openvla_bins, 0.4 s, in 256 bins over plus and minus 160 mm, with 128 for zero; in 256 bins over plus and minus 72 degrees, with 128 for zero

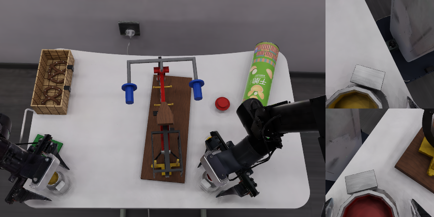R 117 170 837, -62 61 50, -49 -79 37, 79. L -257 178 832, 64 56 53, -40 83 -39, 79. Camera 866, 0 -42 -91

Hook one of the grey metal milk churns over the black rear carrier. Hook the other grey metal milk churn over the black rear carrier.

128 128 128 128 128 128 232 128 128 128 128 128 128 230
